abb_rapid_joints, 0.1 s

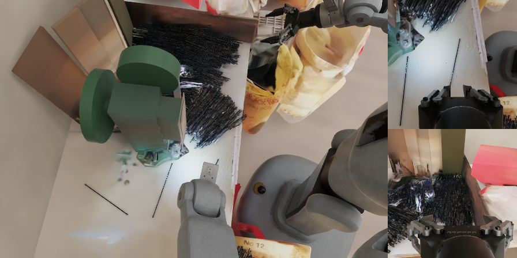R joints -108 41 54 126 47 -34 -5, 423 -340 208, 80 21 -57, 26 -97 1, 102. L joints 146 27 -73 -116 -54 41 21, 334 219 91, 3 -20 -98, -97 -26 2, 26. Camera 312 339 1023, 16 -29 -94, -87 -48 0
T_ROB_R: MoveAbsJ [-108.3,41.5,54.0,125.9,47.0,-34.0,-5.1], vmax, fine, tool0;
T_ROB_R: g_MoveTo 101.8;
T_ROB_L: MoveAbsJ [145.7,26.7,-72.7,-115.9,-53.9,41.1,21.5], vmax, fine, tool0;
T_ROB_L: g_MoveTo 26.2;

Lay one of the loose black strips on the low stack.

T_ROB_L: MoveAbsJ [145.0,52.9,-64.6,-109.6,-65.3,41.2,12.6], vmax, fine, tool0;
T_ROB_L: g_MoveTo 26.3;
